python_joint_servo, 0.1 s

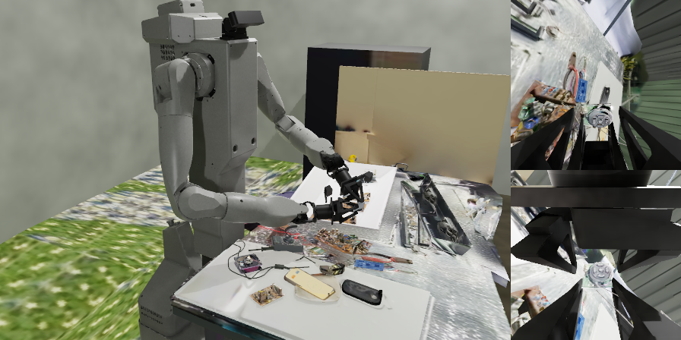R joints -19 -21 66 83 22 -5 -32, 545 137 171, 83 54 10, 27 -56 79, 43. L joints 1 44 -30 -109 109 4 -29, 553 162 186, 74 -40 -54, 26 -57 78, 69. Torso joints -229. Base. Head 0 68. Camera 1091 -1342 888, -52 78 -34, 83 56 0
right.servo_j([-0.324, -0.359, 1.150, 1.457, 0.389, -0.094, -0.561])
right.gripper.move(0.043)
left.servo_j([0.021, 0.762, -0.523, -1.907, 1.894, 0.077, -0.498])
left.gripper.move(0.069)
torso.move(-0.229)
base.move(0.000, 0.000, 0.000)
head.move(0.000, 1.181)

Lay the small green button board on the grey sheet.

right.gripper.move(0.035)
left.servo_j([0.021, 0.762, -0.523, -1.907, 1.894, 0.077, -0.499])
left.gripper.move(0.071)
